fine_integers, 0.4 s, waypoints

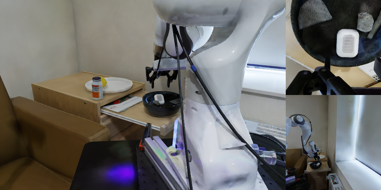R 519 23 117, 35 1 -94, -5 100 -1, 64. Camera -412 173 412, 94 -7 -34, -7 -100 0
51912,2332,11729,-768,27845,-51,6415

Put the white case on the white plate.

53254,2472,4963,-737,27834,61,6424
